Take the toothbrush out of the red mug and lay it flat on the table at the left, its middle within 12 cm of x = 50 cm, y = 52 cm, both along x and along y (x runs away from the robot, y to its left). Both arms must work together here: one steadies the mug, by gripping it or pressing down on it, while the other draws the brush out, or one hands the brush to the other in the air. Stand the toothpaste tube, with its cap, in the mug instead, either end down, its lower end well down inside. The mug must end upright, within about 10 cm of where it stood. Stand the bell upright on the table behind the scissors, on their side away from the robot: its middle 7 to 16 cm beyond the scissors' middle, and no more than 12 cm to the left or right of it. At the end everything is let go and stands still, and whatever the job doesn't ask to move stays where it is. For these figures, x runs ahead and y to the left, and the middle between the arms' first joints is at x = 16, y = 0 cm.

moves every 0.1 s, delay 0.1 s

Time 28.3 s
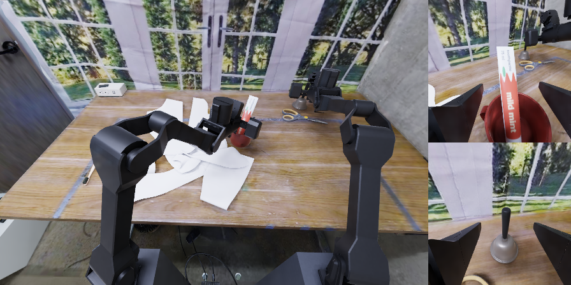C547 R607605432520529594598501479078 L527602383555526579582499443080

R493480469 L485477475
R497490484 L492488487
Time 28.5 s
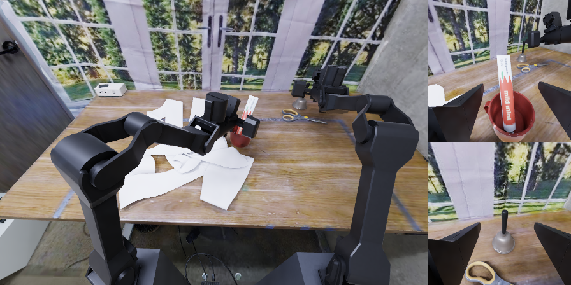C547 R606599424520529594598501479079 L523595377555525579582499443080

R499498495 L497496496
hold
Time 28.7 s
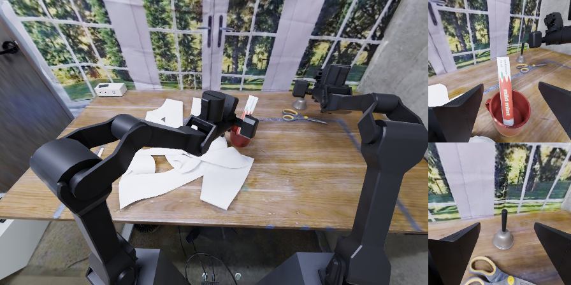C547 R605598422520529594598501479079 L522593374555525579582499443080

hold
hold
